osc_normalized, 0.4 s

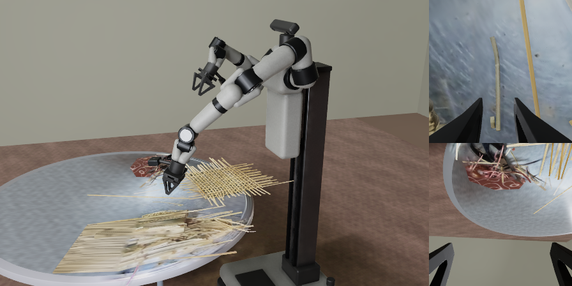R 280 -259 343, 56 -3 -83, 1 100 -2, 89. L 514 104 57, 26 -17 -95, -57 -82 -1, 29. Camera 910 1703 847, -32 -88 -34, -94 34 0

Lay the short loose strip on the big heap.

[0.000, 0.000, 0.000, 0.000, 0.000, 0.000, -0.98, -0.003, 0.003, -0.061, 0.000, 0.000, 0.000, 0.33]
